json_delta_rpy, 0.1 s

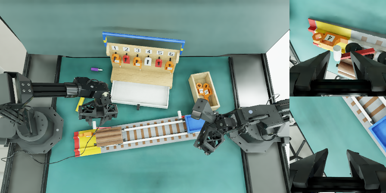R -76 -179 202, -18 43 -88, 78 -49 -40, 32. L 15 216 86, -38 26 -89, 14 -93 -33, 34. Camera -198 26 1035, 33 -2 -94, -1 -100 1

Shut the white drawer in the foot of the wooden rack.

{"left": {"position": {"x": 1.6, "y": -1.4, "z": 4.7}, "grip": 0.52}}
